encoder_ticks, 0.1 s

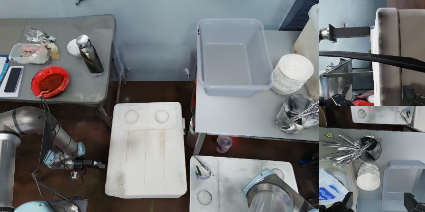R joints 44 -127 111 -95 -71 -41, 371 -463 1218, 48 -2 -87, 2 100 -1, 88. L joints 111 10 84 -97 -157 91, 306 399 395, -3 -100 -2, 7 2 -100, 87. Camera 6 -1 1728, 46 6 -89, 3 -100 -5
2552,600,3308,963,1245,1585,88,3314,2162,3008,941,265,3088,87

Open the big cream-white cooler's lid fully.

2552,600,3308,963,1245,1585,88,3323,2200,2983,965,252,3077,88
